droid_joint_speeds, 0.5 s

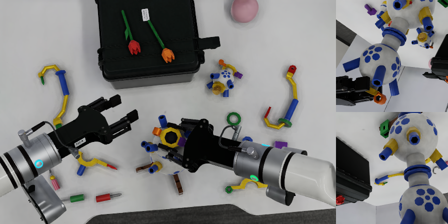R joints 29 78 -153 -108 9 8 -138, 313 13 250, 37 79 -49, -90 43 0, 36. L joints -5 -90 115 81 -134 -41 -103, 367 101 255, 51 -81 -29, 67 59 -46, 51. Camera 160 27 977, 27 -1 -96, -5 -100 0

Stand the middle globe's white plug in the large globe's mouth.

[0.01, 0.01, -0.01, 0.03, 0.00, -0.03, 0.00, 0.17, -0.01, 0.07, 0.02, 0.05, 0.02, 0.04, -0.08, 0.15]
